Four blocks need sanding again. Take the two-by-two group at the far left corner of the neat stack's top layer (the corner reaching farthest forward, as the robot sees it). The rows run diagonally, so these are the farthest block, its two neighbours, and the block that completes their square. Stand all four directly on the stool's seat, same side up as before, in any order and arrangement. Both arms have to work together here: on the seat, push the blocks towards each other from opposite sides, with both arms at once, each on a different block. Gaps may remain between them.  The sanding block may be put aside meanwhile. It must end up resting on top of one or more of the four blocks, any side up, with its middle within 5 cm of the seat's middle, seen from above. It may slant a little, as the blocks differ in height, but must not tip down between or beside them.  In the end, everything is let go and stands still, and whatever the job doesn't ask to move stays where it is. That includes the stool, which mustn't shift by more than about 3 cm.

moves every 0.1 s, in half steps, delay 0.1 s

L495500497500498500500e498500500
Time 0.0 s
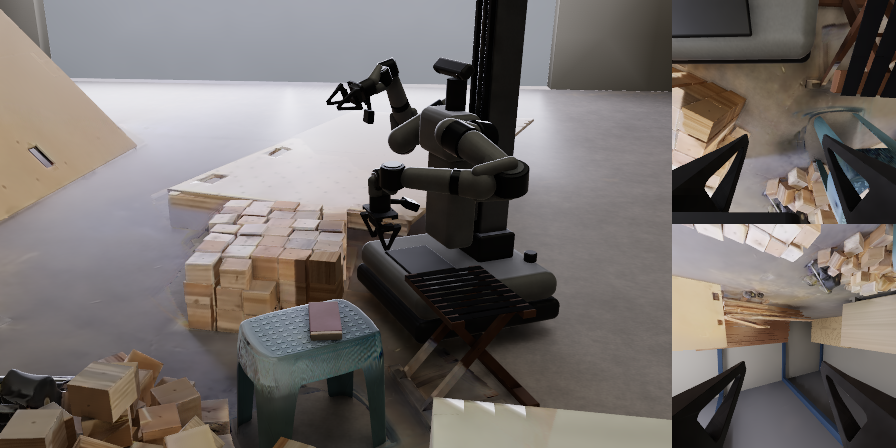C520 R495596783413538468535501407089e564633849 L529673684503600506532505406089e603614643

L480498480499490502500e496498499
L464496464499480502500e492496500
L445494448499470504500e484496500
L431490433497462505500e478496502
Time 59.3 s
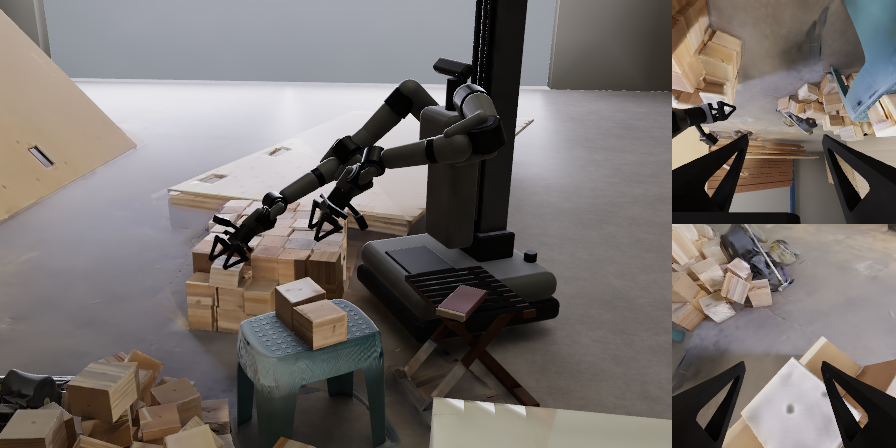C520 R410703720437560451442505581090e509630775 L483662674441580488520501402089e588589650

R526526514
R531530515
R533532516e508528547
R535534518503502495500e510530547
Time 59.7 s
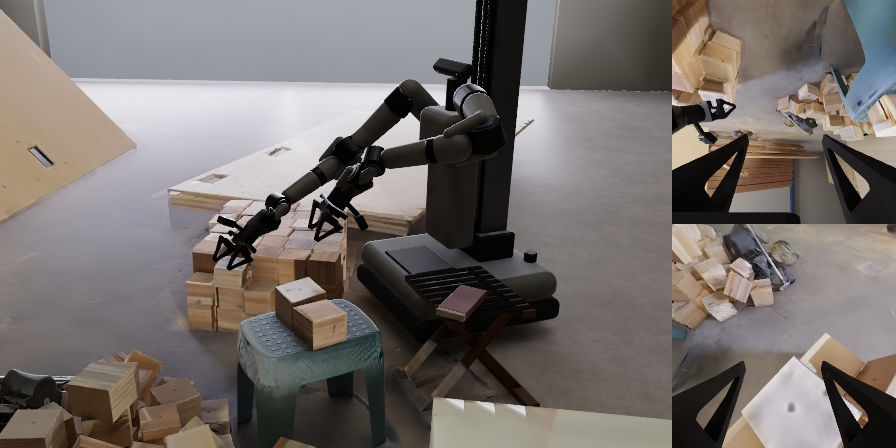C520 R413703720436558451442505581090e509632781 L483662674441580488520501402089e588589650

R542538520505502495500
R544538518504500493500
R537534517504500493500
R525520516503502495500
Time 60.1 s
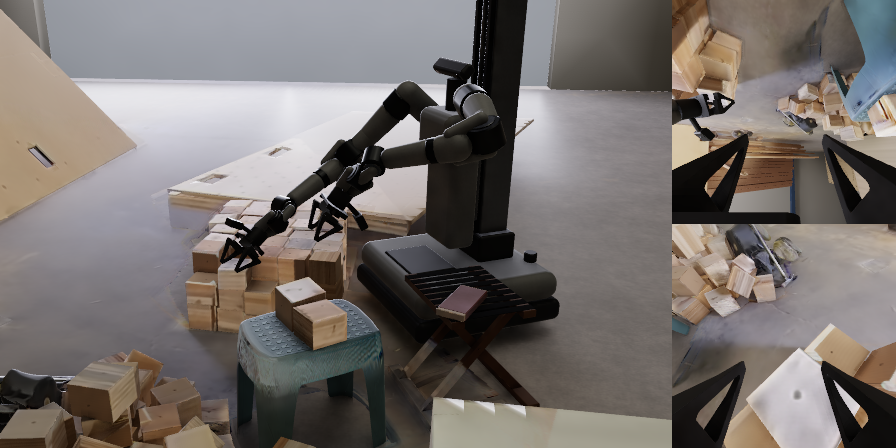C520 R418705721436559451441505581090e510635787 L483662674441580488520501402089e588589650

R514506515
R506494515503502495500
R497482513
R494474508
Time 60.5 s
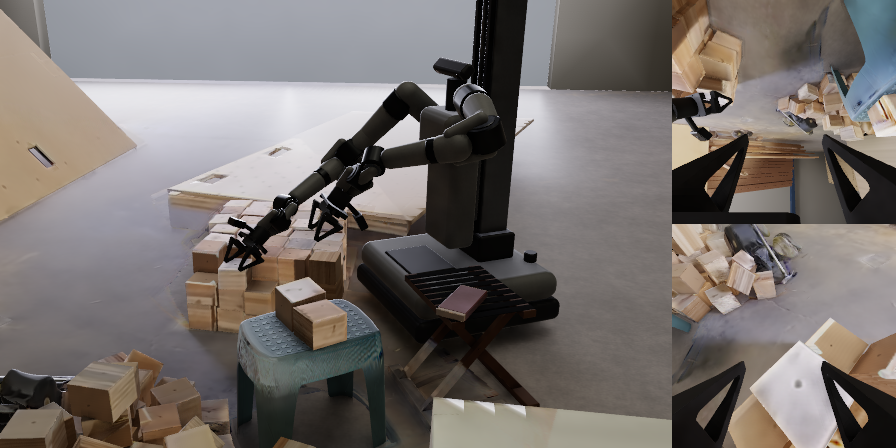C520 R420705722437561452442505582090e510634790 L483662674441580488520501402089e588589650

R498478507512488497500
R509492510520476497500
R517506518534462495500
R521514528544456493500
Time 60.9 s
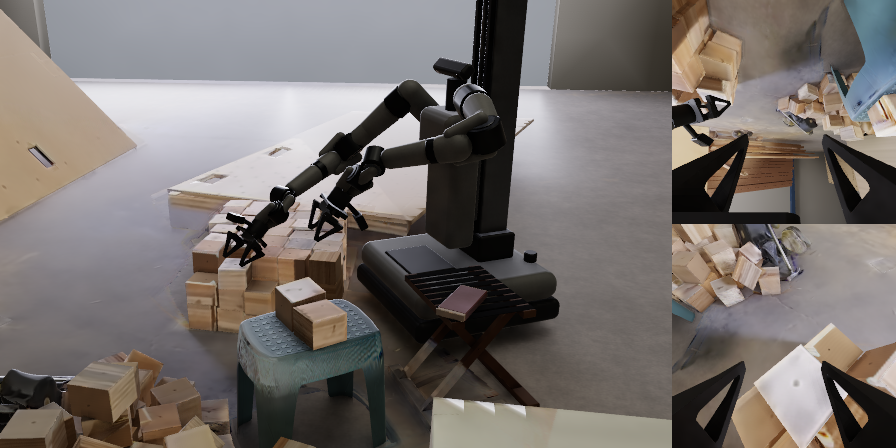C520 R422702722446568451430497572090e508628791 L483662674441580488520501402089e588589650

R521510528547450492500
R520502522546446494500
R520500515542452493500
R521502509536458495500
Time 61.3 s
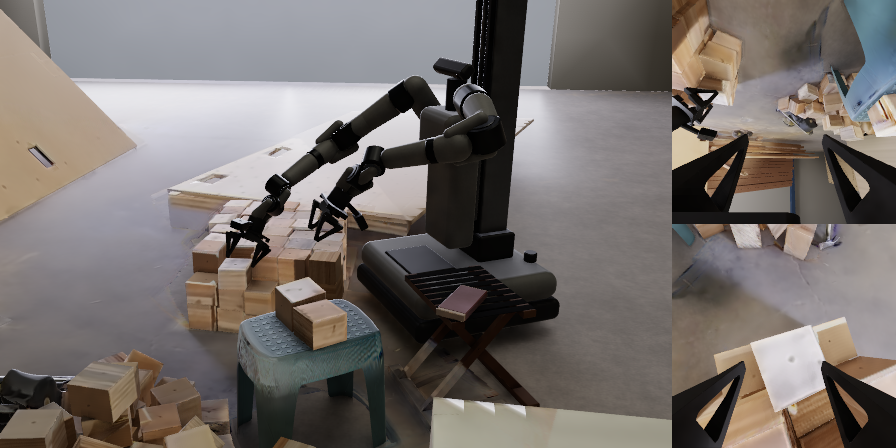C520 R426705728466585460410483539090e507620788 L483662674441580488520501402089e588589650

R516502504526470496500
R510504506518480497500
R505502503508490500500
hold
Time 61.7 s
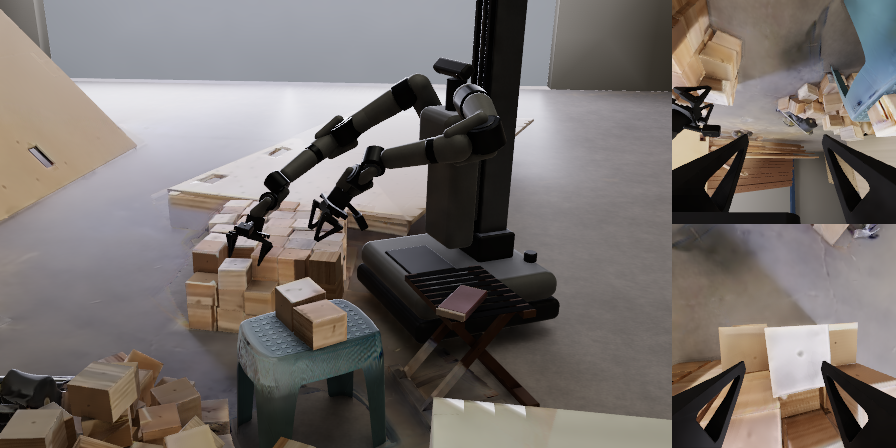C520 R428705729474591467405480522090e506616784 L483662674441580488520501402089e588589650

hold
hold
R498502500
R496502499503498503500
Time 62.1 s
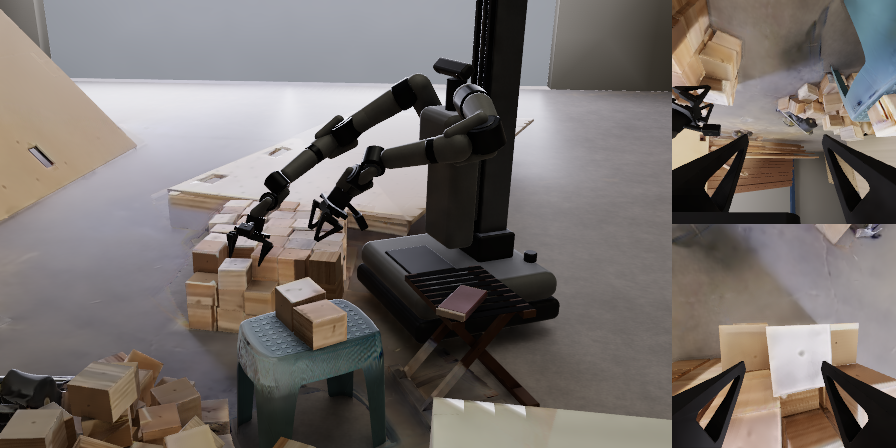C520 R428706729474591467404480522090e507616783 L483662674441580488520501402089e588589650

R491504496504496507500
R489504490504496509500
R490506492504496507500
R492506492504496507500
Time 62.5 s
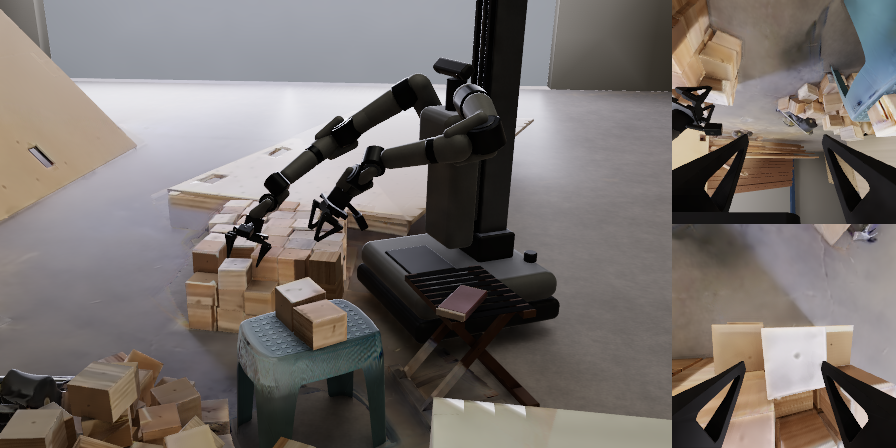C520 R426706729470591470405475518090e507616781 L483662674441580488520501402089e588589650

R492508494504496507500
R490508492504498507500
R490508492502498508500
R491506490502496510500
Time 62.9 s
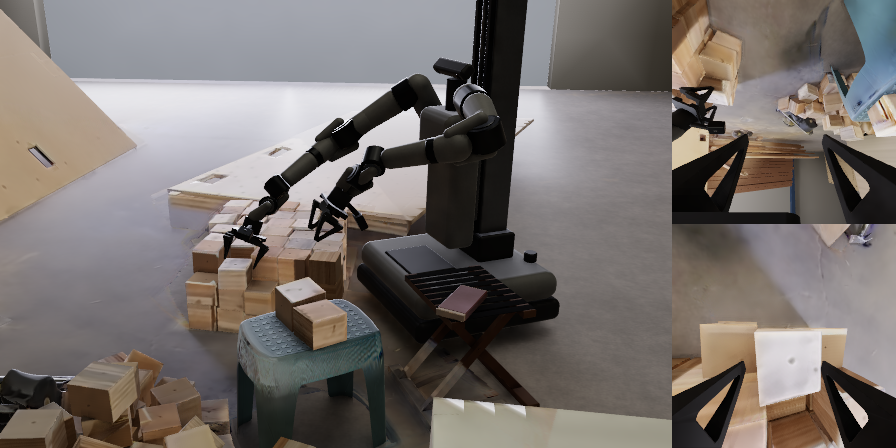C520 R424707728466590472406469515090e507617778 L483662674441580488520501402089e588589650

R492508492504496509500
R490508494504498507500
R492508492502498508500
R491508490502496508500
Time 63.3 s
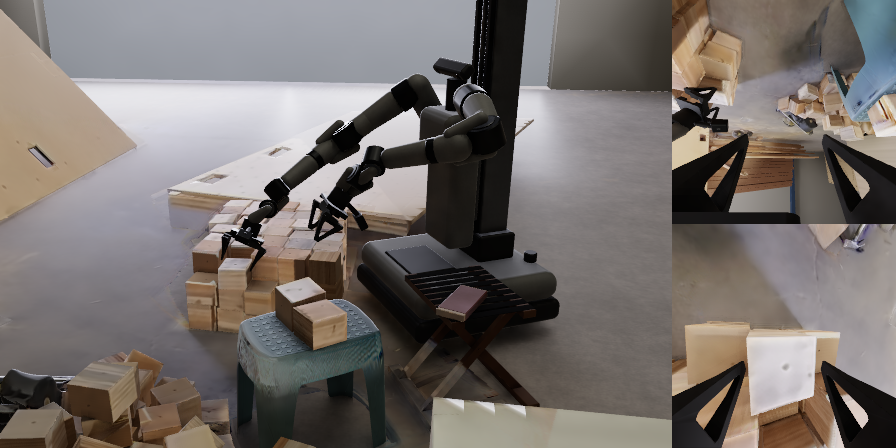C520 R422707727461588473408463512090e508618775 L483662674441580488520501402089e588589650

R494516493502498501500
R497520495501498496500
R503526495500498494500
R506528499499500494500
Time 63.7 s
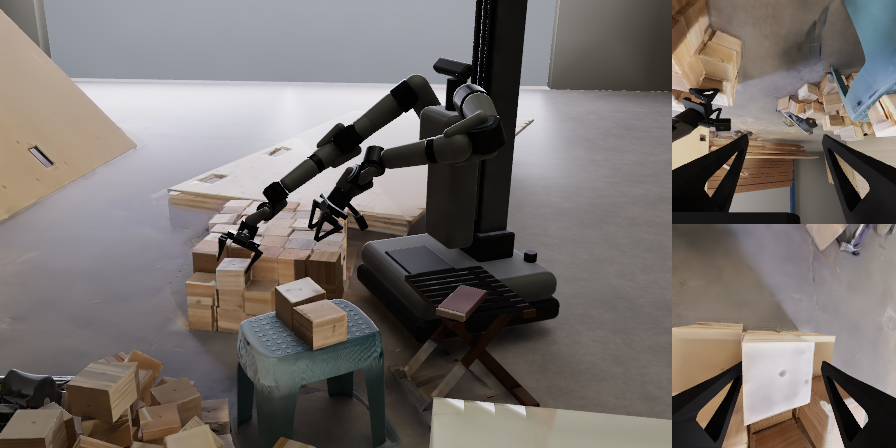C520 R419709726461588474408462510090e508620771 L483662674441580488520501402089e588589650

R506528500499500494500
R506526500
R508520498
R512518499
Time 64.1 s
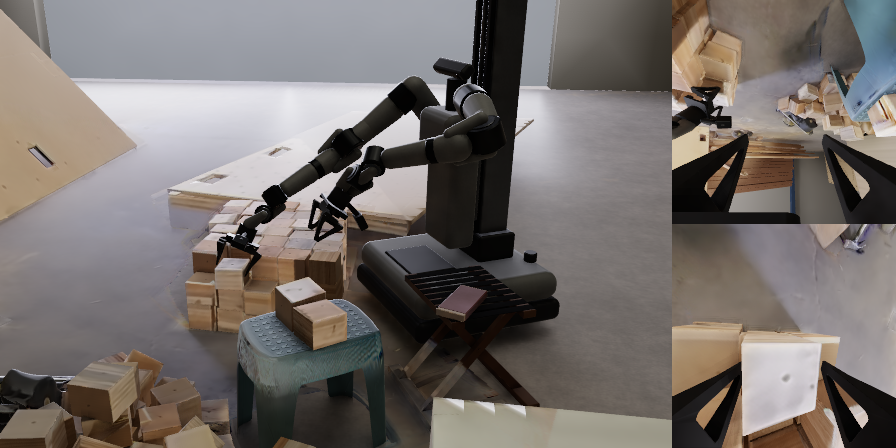C520 R418711726461588473408463510090e508623770 L483662674441580488520501402089e588589650

R512516499
R510514499
R510514499
R512516499
R512516499
R512516499
R512516499
R512514499
R512514499
R510514499
R510514499
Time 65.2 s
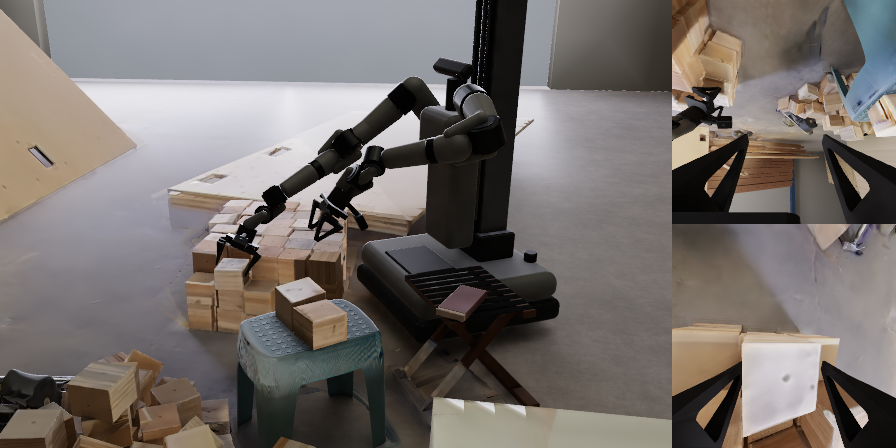C520 R418711726461588473408463510090e508623770 L483662674441580488520501402089e588589650

R510512499
R510512499
R511512501
R511510501500502492500
R509504502497502488500
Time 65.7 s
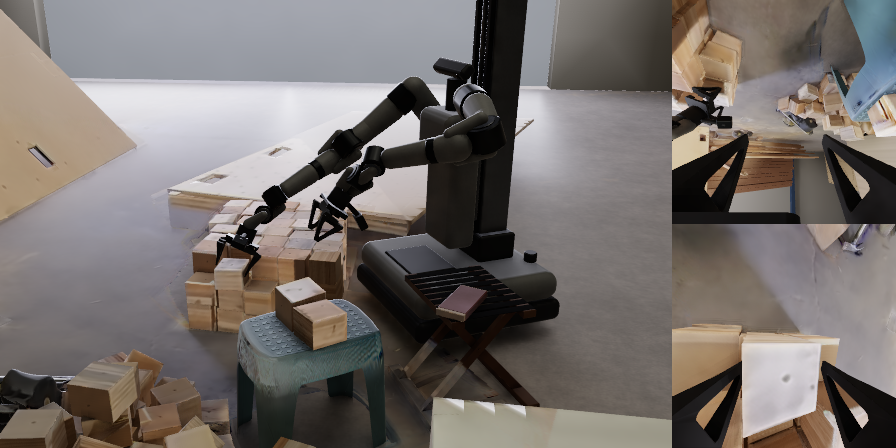C520 R418711726462588473408463511090e508623770 L483662674441580488520501402089e588589650

R511500501494502483500
R507496502492502485500
R505494505492502485500
R500492508493502487500
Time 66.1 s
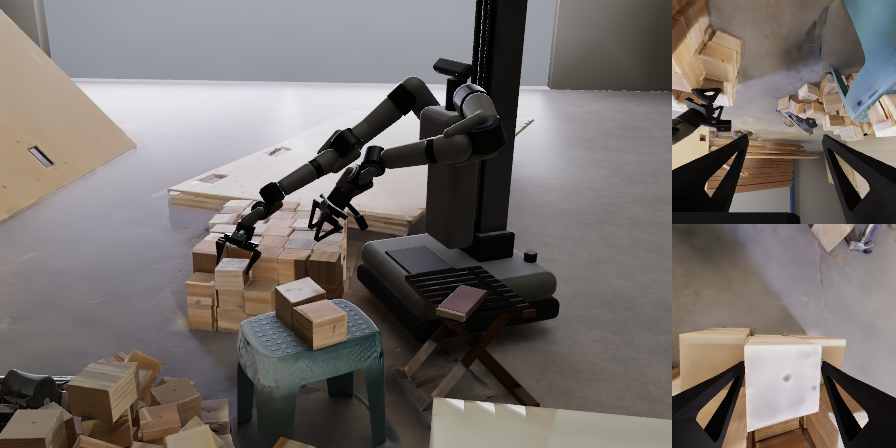C520 R420710725470590468405473513090e508624771 L483662674441580488520501402089e588589650

R498500509495502489500
R494510510500500492500
R496516509502502493500
R501520506500502494500
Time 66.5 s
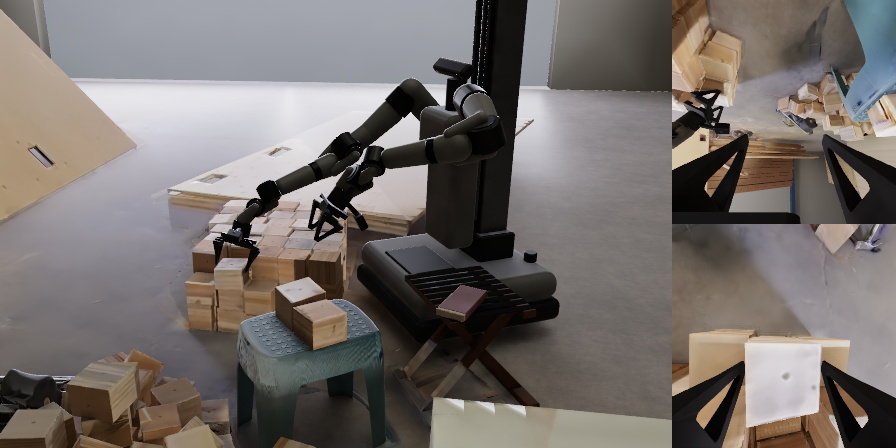C520 R418709726475590465403479514090e508628772 L483662674441580488520501402089e588589650

R510524506500502494500
R517530504500500494500
R524532504
R528536503502500493500
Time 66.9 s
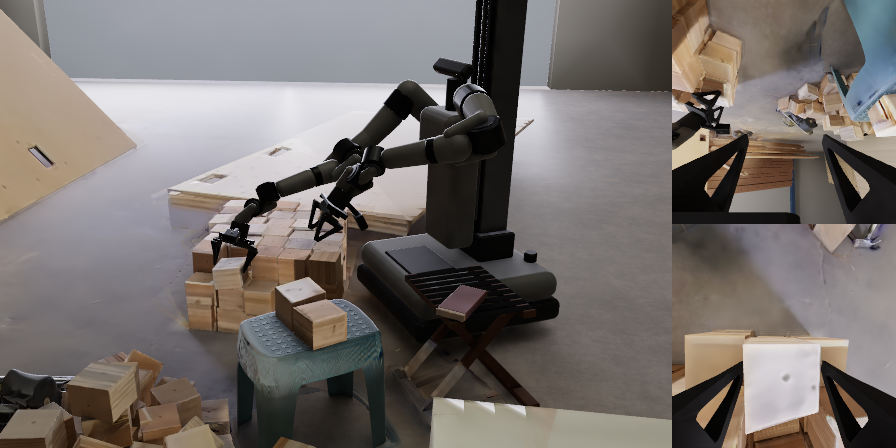C520 R417709725475590465403479515090e509631771 L483662674441580488520501402089e588589650

R527534508502500493500
R524536512502502491500
R522536515502502491500
R524536514504502491500
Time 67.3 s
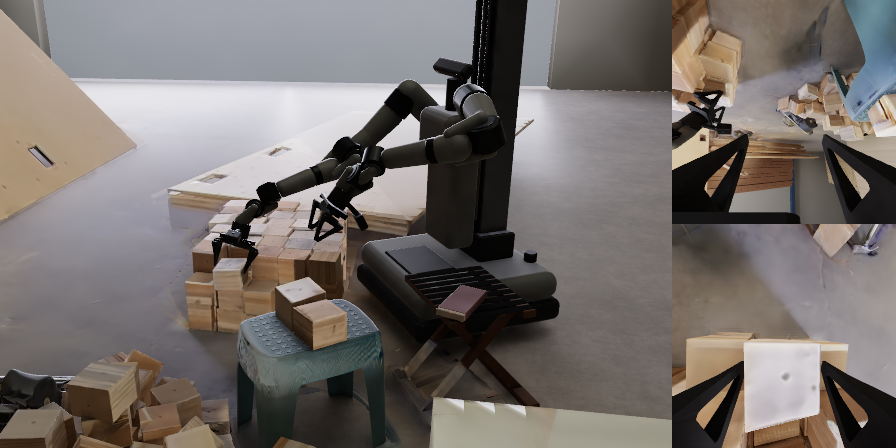C520 R418709724474590464404478515090e509630771 L483662674441580488520501402089e588589650

R524536514504500491500
R523534517501502489500
R524536514501502489500
R524536512502502491500
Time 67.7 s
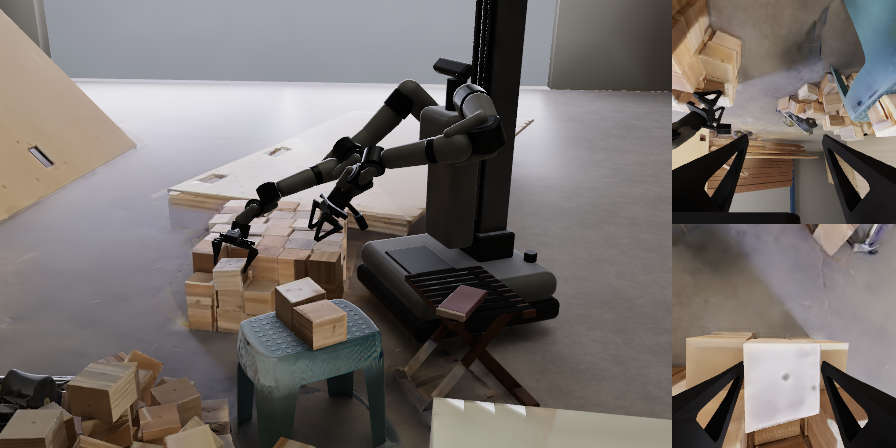C520 R418709724474590465403478515090e509630772 L483662674441580488520501402089e588589650

R524536512502502491500
R522536513502502491500
R522536515504500491500
R526536512504500491500
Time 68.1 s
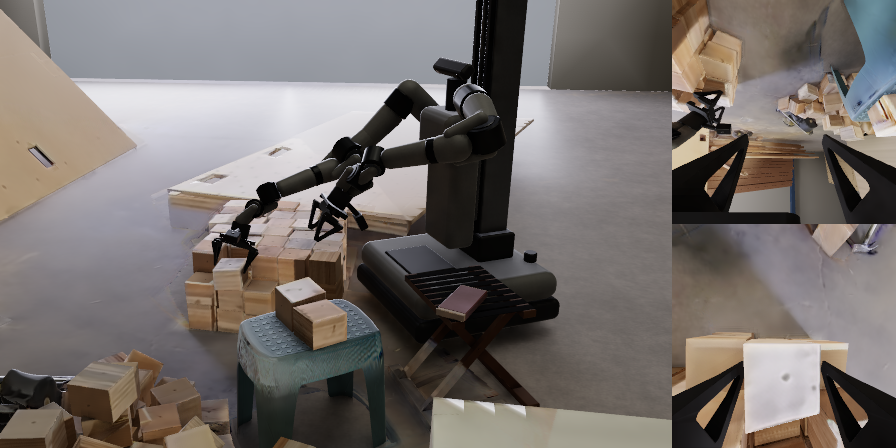C520 R418709725474590465404478515090e509630772 L483662674441580488520501402089e588589650

R526534512502500491500
R524534512502502491500
R523536517504502491500
R500500500500500500500
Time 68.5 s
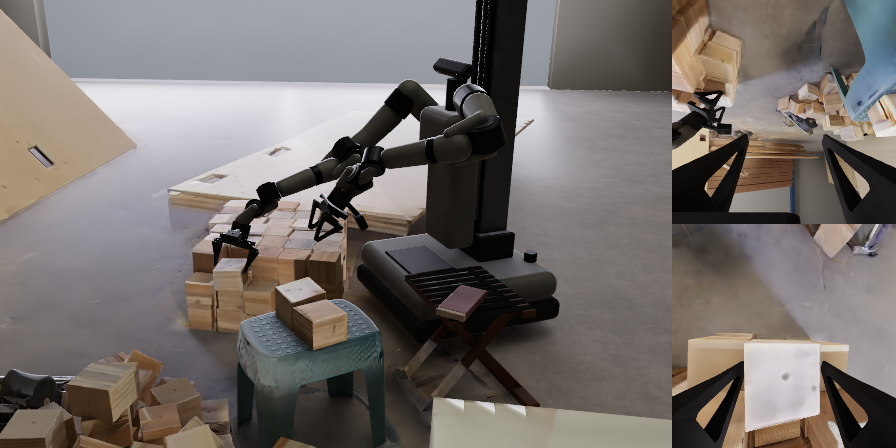C520 R418709724474590464403478514090e508630772 L483662674441580488520501402089e588589650

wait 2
R500504502
R502496501
R504490501
R501476504
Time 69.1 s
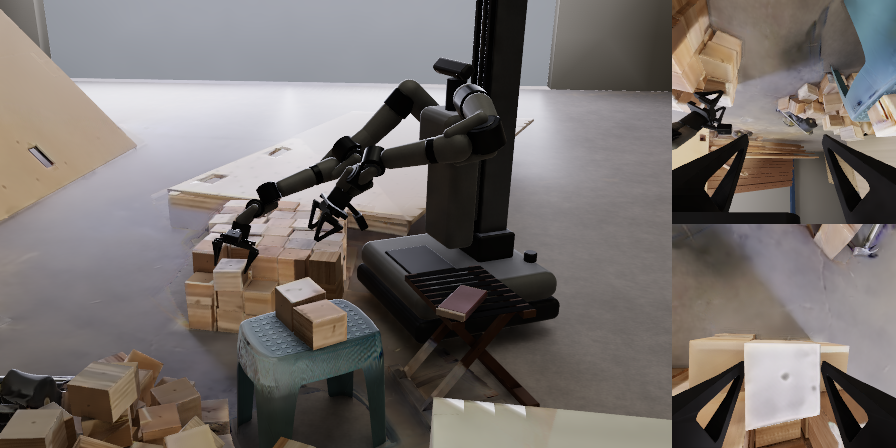C520 R420709722476590463403479513090e508629772 L483662674441580488520501402089e588589650

R492462510500506502500
R482460511493518504500
R471464509487528505500
R470474505483532504500
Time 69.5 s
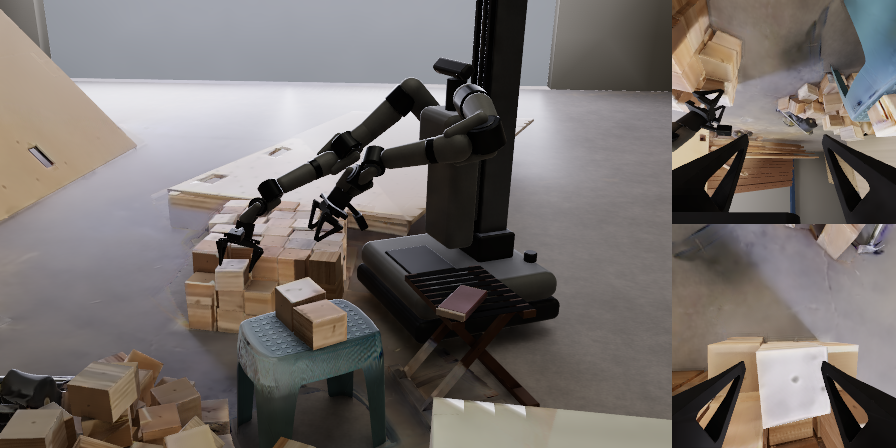C520 R421707722475589461404483524090e507627775 L483662674441580488520501402089e588589650

R475480498480534503500
R478486495478536502500
R477488500480536501500e507530513
R477488500480534501500e507532511
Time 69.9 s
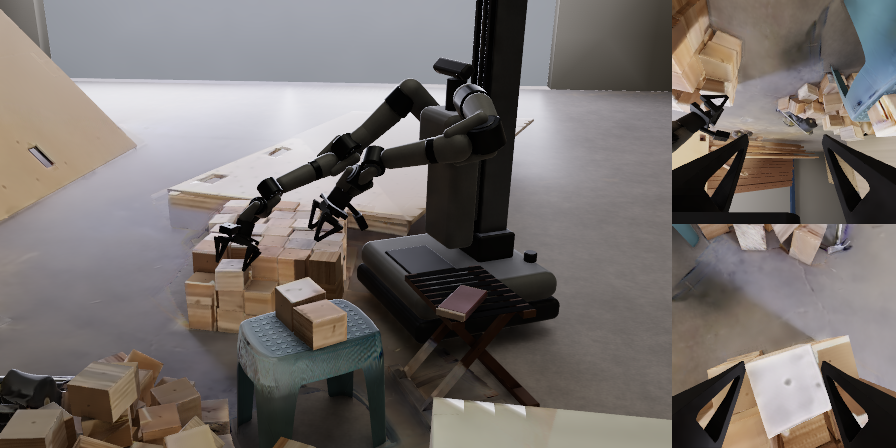C520 R418705721465583456413489548090e508630777 L483662674441580488520501402089e588589650

R481488497480534501500
R483488492478534502500
R483488490478534502500
R483486492480534501500
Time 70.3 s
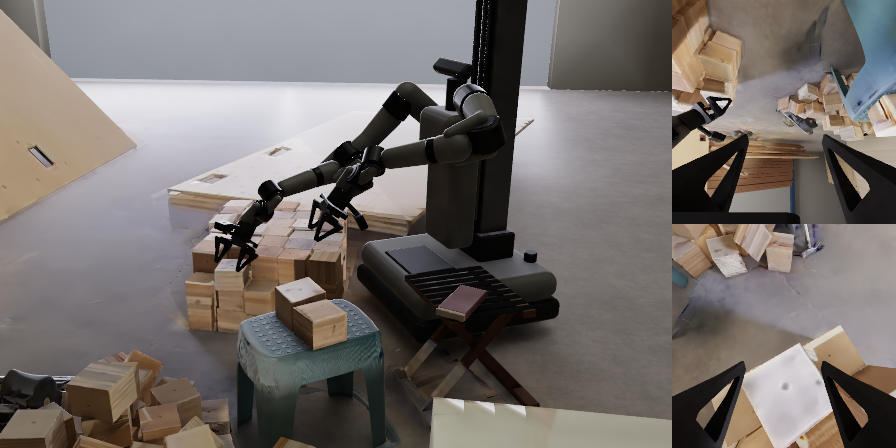C520 R415706721455576454427498568090e510636777 L483662674441580488520501402089e588589650

R483486492482532501500
R484498494488520501500
R486512495494508501500
R490518501
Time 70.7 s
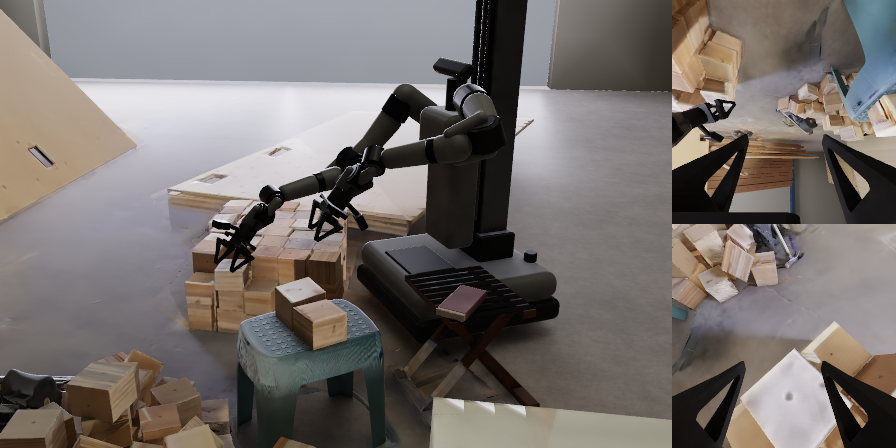C520 R413706720448572454438505578090e511638774 L483662674441580488520501402089e588589650

R496520499
R500516500
R508512498
R513512503
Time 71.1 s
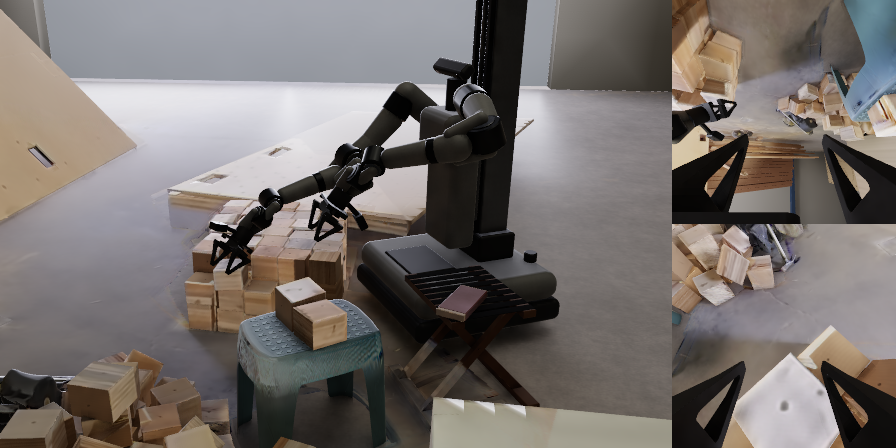C520 R411707720446571454438504579090e510635771 L483662674441580488520501402089e588589650

R519512503
R521514511
R521514517
R523516519e514542540
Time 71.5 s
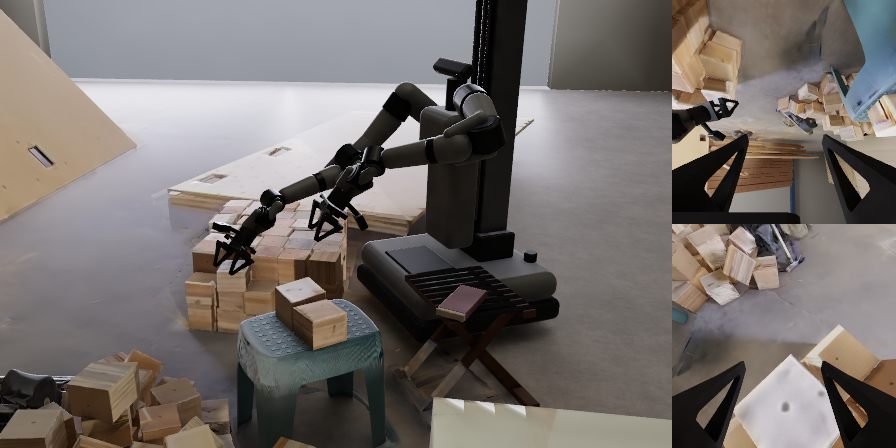C520 R414707717447570452437505578090e511638775 L483662674441580488520501402089e588589650

R524516521e516540537
R526518522
R530520521
R533522523
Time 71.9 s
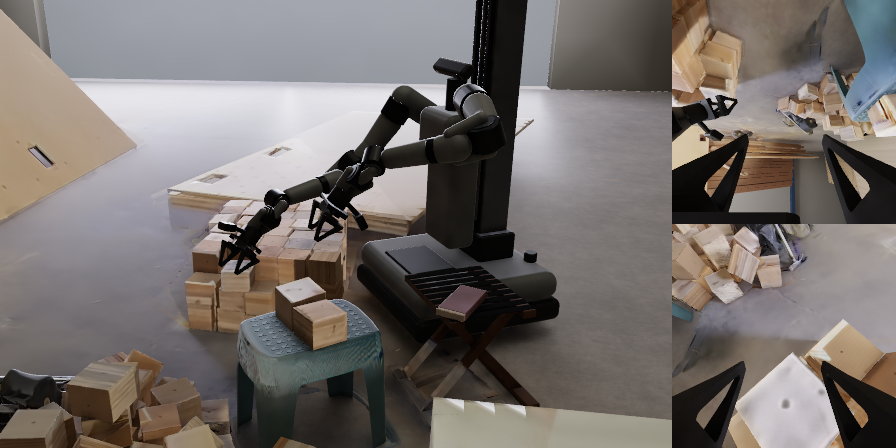C520 R419707718447570452437506578090e514644782 L483662674441580488520501402089e588589650

R533522523
R526516522505502497500
R520510520505502497500
R506498515
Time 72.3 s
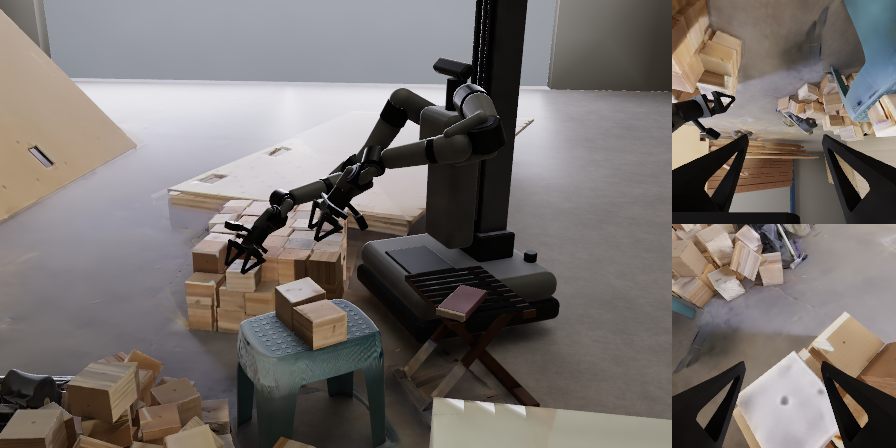C520 R423707719447570452438506578090e516648786 L483662674441580488520501402089e588589650

R495486512
R493480512508494498500
R491476513513486501500
R499482519525470502500
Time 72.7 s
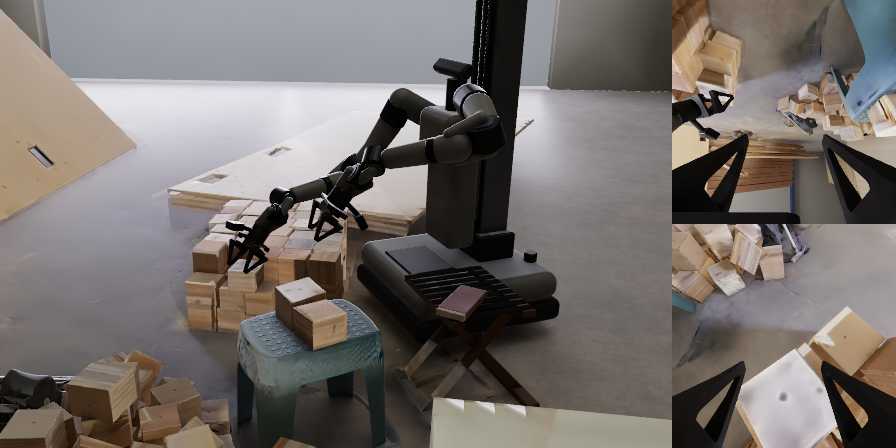C520 R425707720452574453434505575090e515645787 L483662674441580488520501402089e588589650

R500484523534458504500
R501484529538450505500
R501486537543446506500
R496486542541452508500
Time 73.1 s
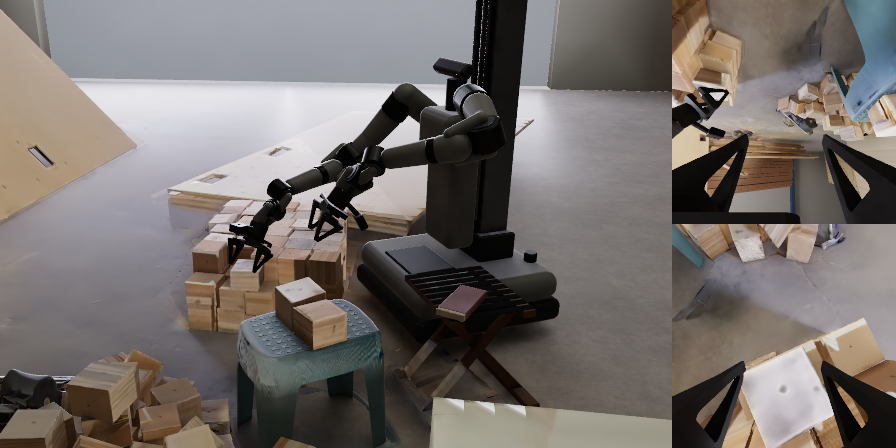C520 R429706720468584456412491546090e510636789 L483662674441580488520501402089e588589650

R494492543537460507500
R490496542526474506500
R485498545522486505500
R480500544516496504500
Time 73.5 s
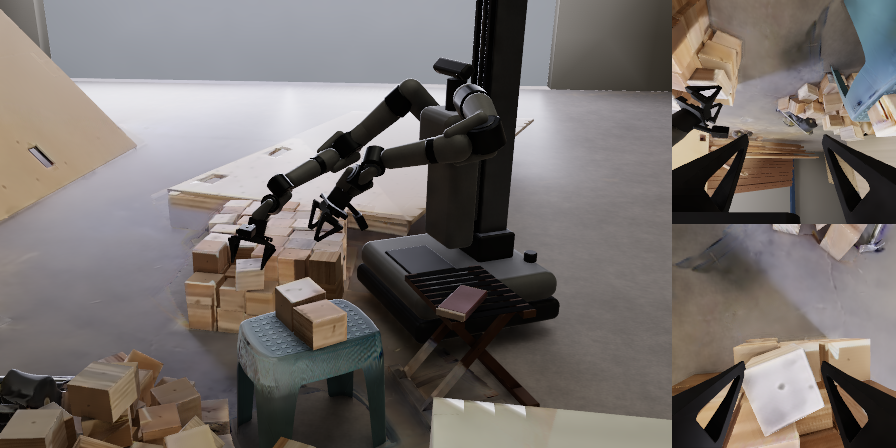C520 R432705720477590462404484521090e508628788 L483662674441580488520501402089e588589650

R478500545512502505500
R480502542510506506500
R479502540508506506500
R479502540508506506500
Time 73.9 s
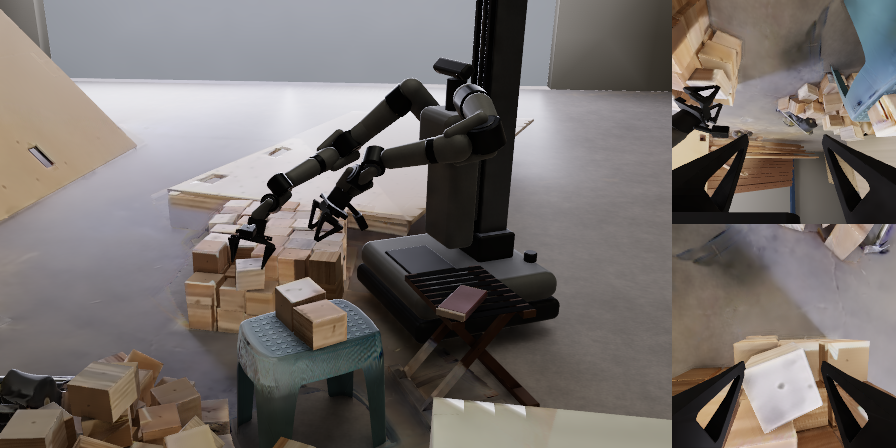C520 R432705721478590463403484520090e508627788 L483662674441580488520501402089e588589650

R480502542507506504500
R483504537507506504500
R485504537507504502500
R485504537507504502500
R485504537507506502500
R485504537507506504500
R485504537507506502500
R484504535507506502500
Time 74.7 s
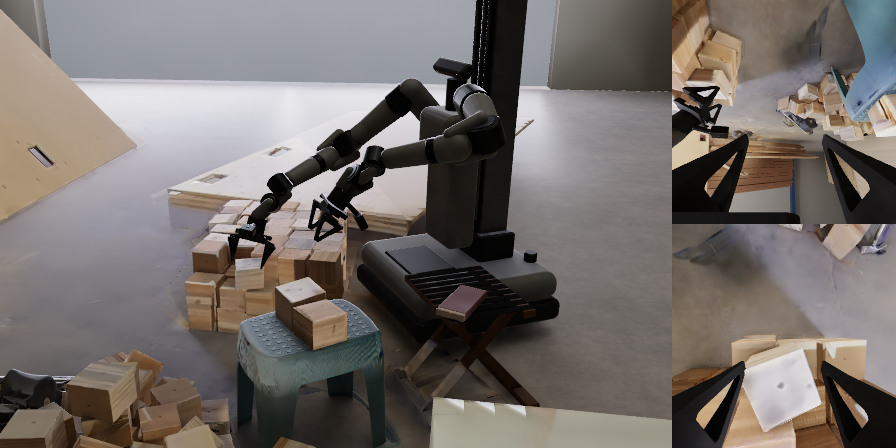C520 R431704721476590463404483520090e508627788 L483662674441580488520501402089e588589650

R486506535507504502500
R488506532507504502500
R489506530507504502500
R488506528506504500500
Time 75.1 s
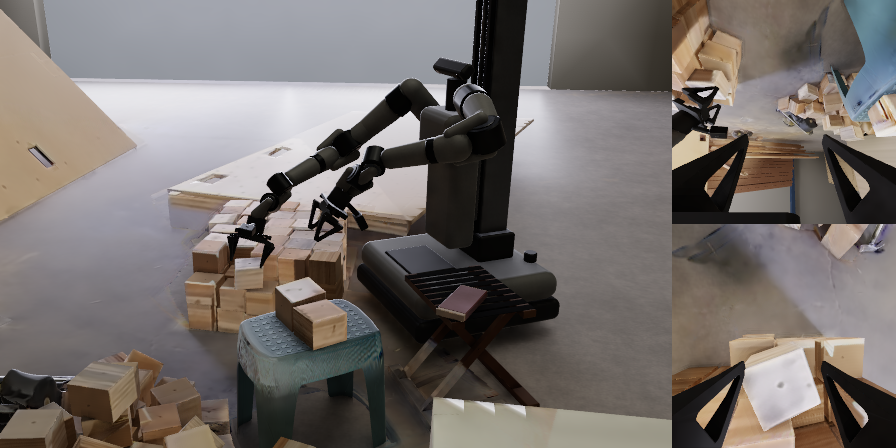C520 R431704722476590464404482520090e508627788 L483662674441580488520501402089e588589650

R488506528506504500500
R490506527507504502500
R493506522
R493504520
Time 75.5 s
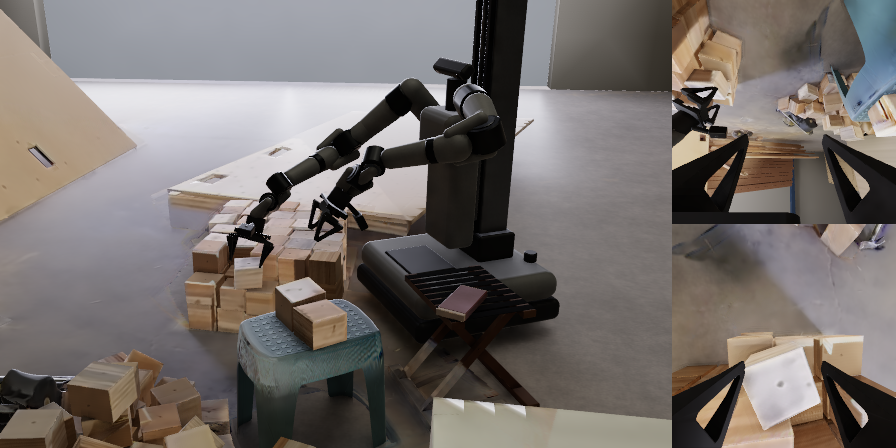C520 R430704724475591466404481521090e507627788 L483662674441580488520501402089e588589650

R497504511
R498504507
R500504506
R500504508
R498504507
R500504506
R499504504
R499504504
R500504506
R500504506
R499504504
R500490506
R500476506
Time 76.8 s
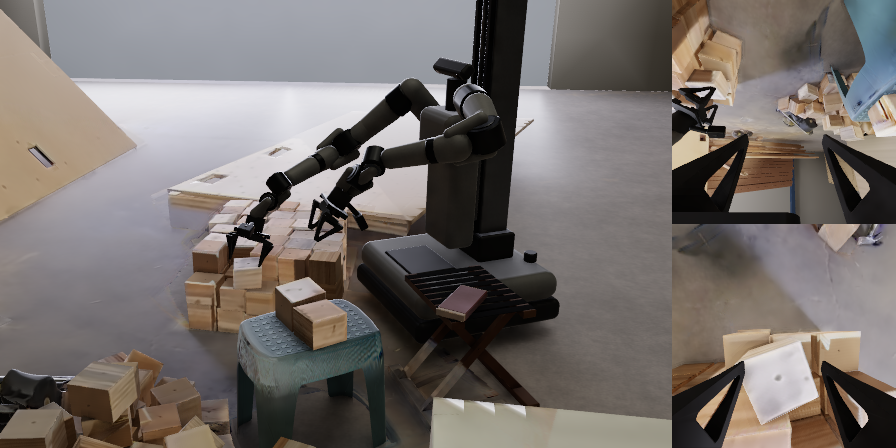C520 R429704726475591467404481521090e507626789 L483662674441580488520501402089e588589650

R506476509508486500500
R512474499513472501500
R515474488517462502500
R516472481517460502500
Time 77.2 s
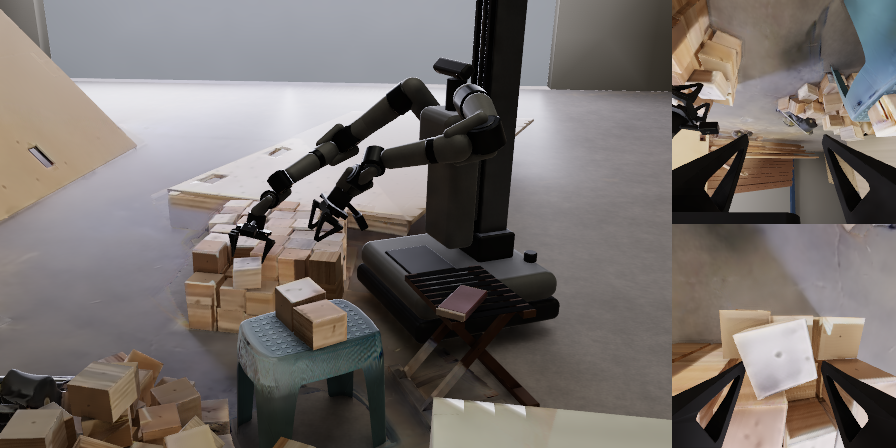C520 R432706734479595478402480508090e507623792 L483662674441580488520501402089e588589650

R511468470511464501500
R509470469505472503500
R505478472500484502500
R506480467496490501500
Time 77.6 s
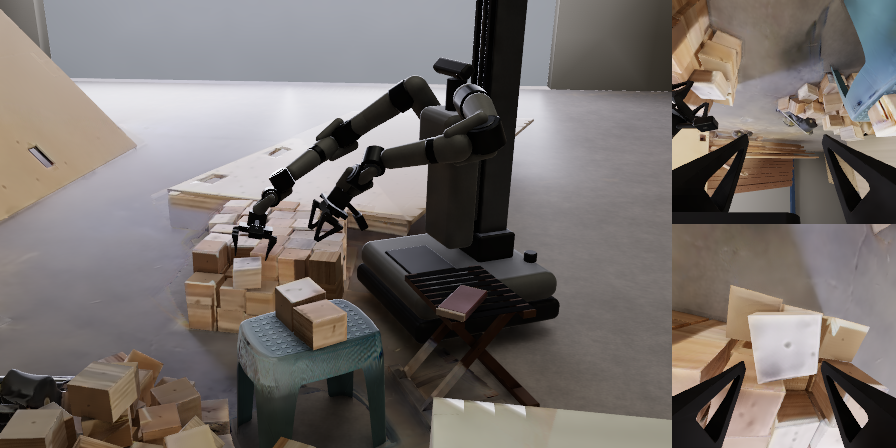C520 R433705736481597484402480491090e507620792 L483662674441580488520501402089e588589650

R506478459494492500500
R506478459494492500500
R506478459494492500500
R506478457492492500500
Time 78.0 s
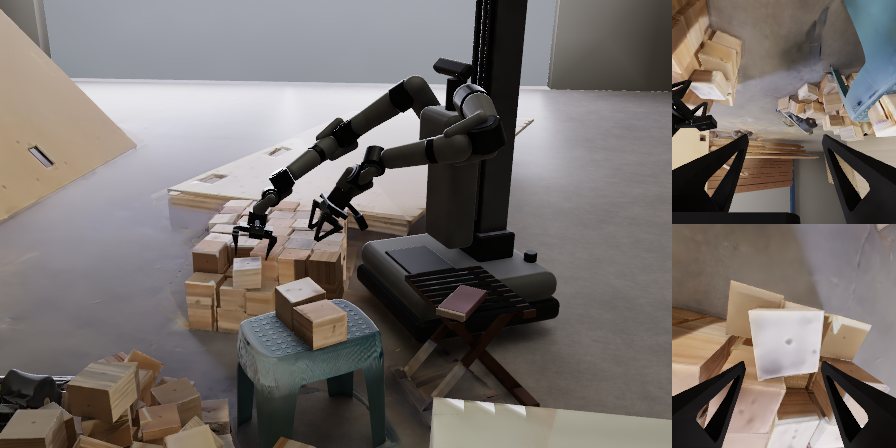C520 R433704736482597484402480491090e507619792 L483662674441580488520501402089e588589650

R504484466494494500500
R506490474
R505496486
R499496496
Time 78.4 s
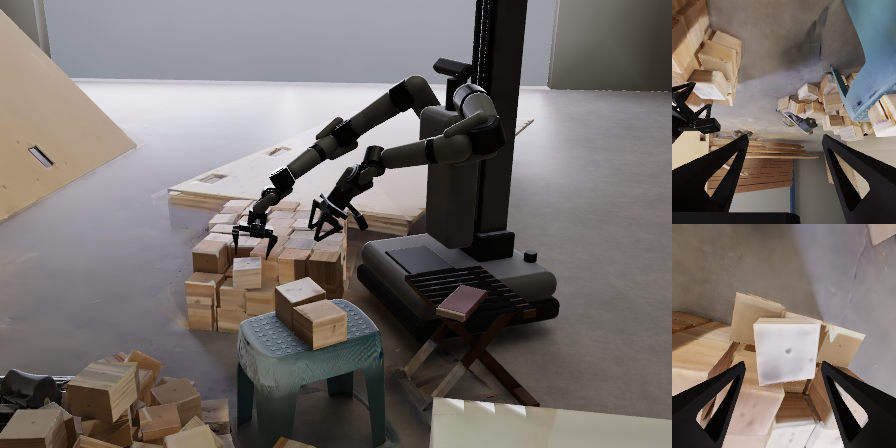C520 R433703732482597481403480488090e507619791 L483662674441580488520501402089e588589650

hold
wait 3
R500506498
R500514498
R498524499
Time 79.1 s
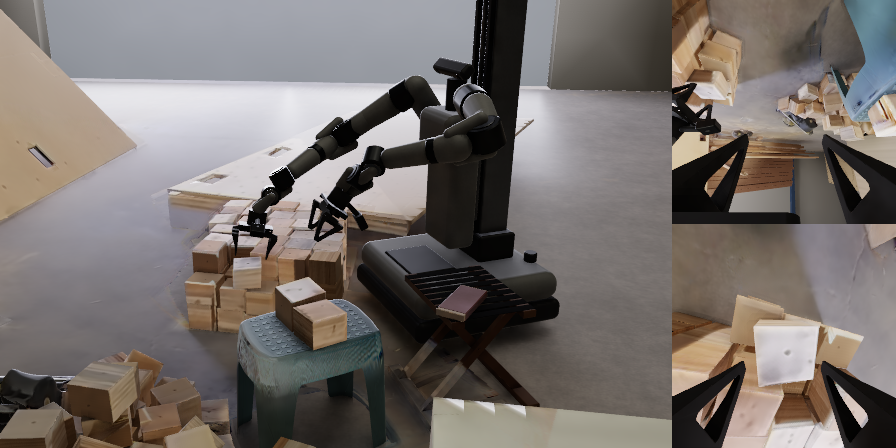C520 R433703731482596480403480488090e507619791 L483662674441580488520501402089e588589650

R496530499
R498532499
R497528497
R490516494
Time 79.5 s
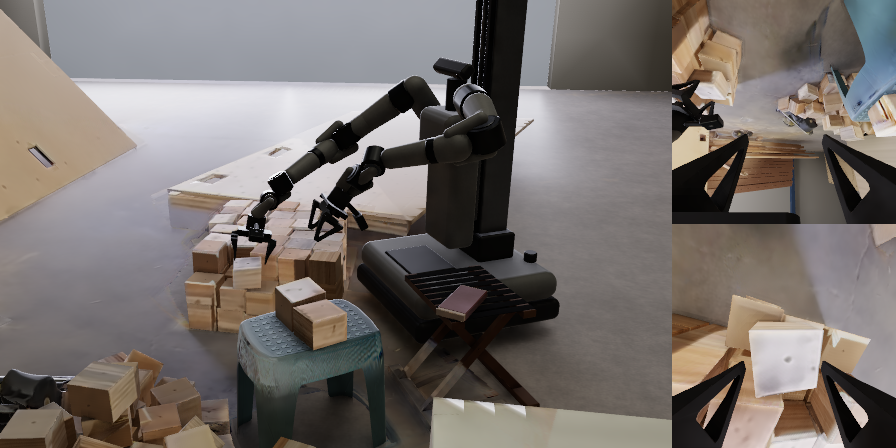C520 R432707731483597480403480488090e507621787 L483662674441580488520501402089e588589650

R485510498502500500500
R487506499503500495500
R493506498502500491500
R497506495501500489500
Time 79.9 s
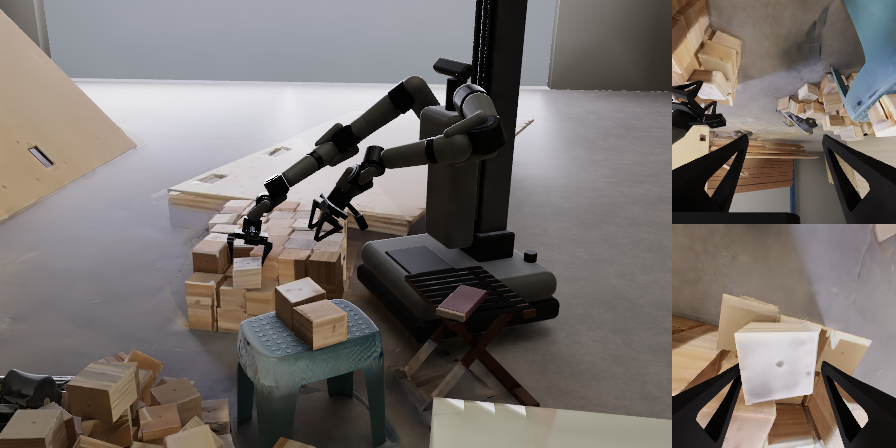C520 R430709731486597481402484489090e507622782 L483662674441580488520501402089e588589650

R499506496503498489500
R499508496504498491500
R499510494502498491500
R500514494
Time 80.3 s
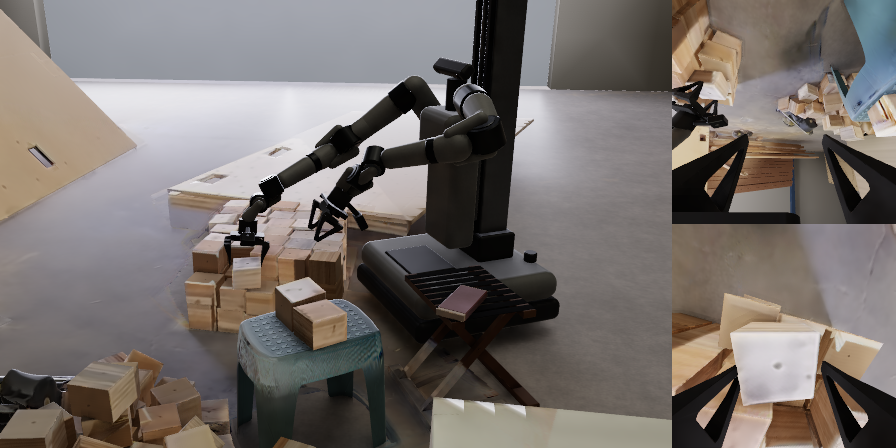C520 R428709731492598482401490489090e507622775 L483662674441580488520501402089e588589650

R507520494
R510522498
R507514502
R502506501
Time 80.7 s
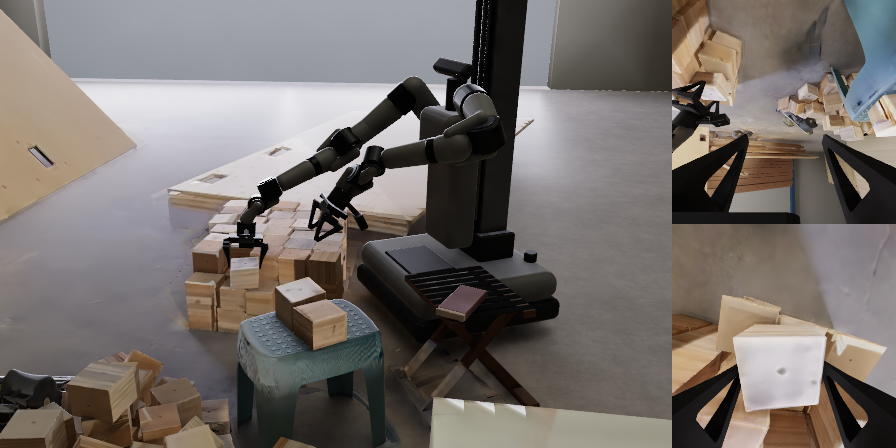C520 R429711731493598482401491488090e507623772 L483662674441580488520501402089e588589650

R500504502
R500504502
R504506501
R504504499
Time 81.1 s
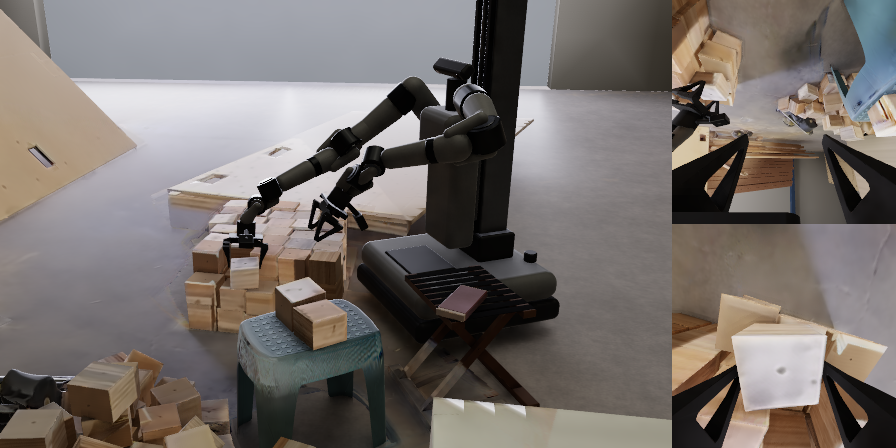C520 R429711731494598482401491488090e507623772 L483662674441580488520501402089e588589650

hold
hold
hold
R499504502
R499508502
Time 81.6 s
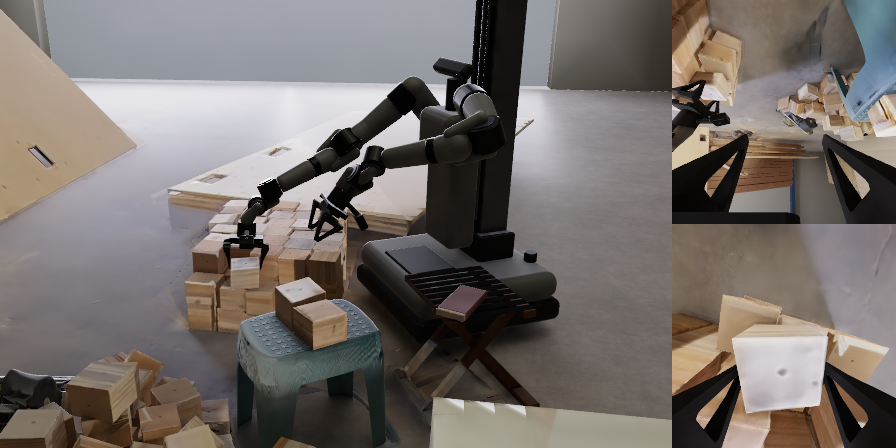C520 R428711731493598482401491488090e507623772 L483662674441580488520501402089e588589650

R502508500
R505504497
R500498494500500498460
R501498496500500498460
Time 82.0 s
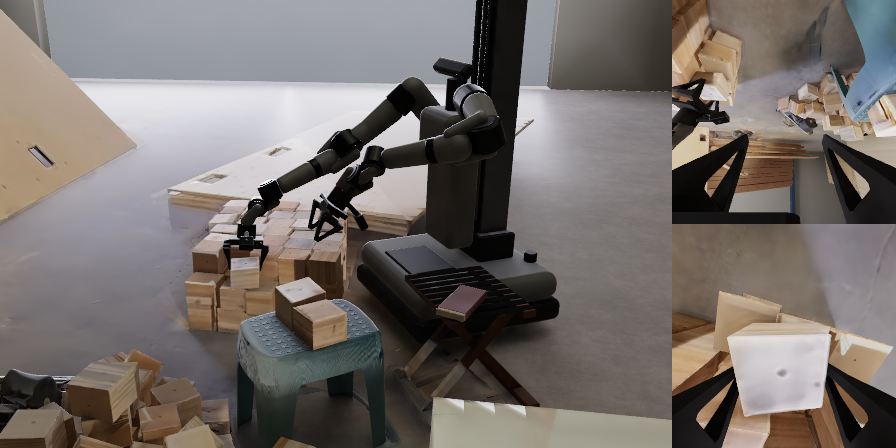C520 R429713731494598483401492489085e507624772 L483662674441580488520501402089e588589650

R501500496500500500460
R501500496500500500460
R500498500500500500460
hold
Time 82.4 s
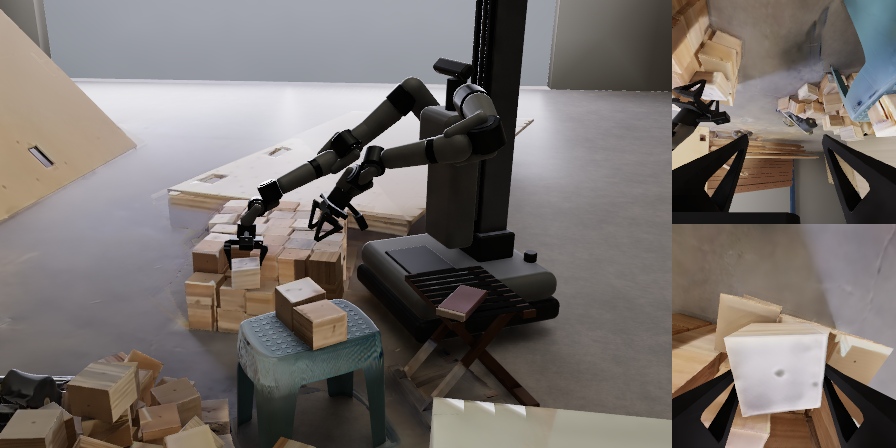C520 R429713731494598483401492488085e507625772 L483662674441580488520501402089e588589650

hold
R498494500
R497486497
R499476494
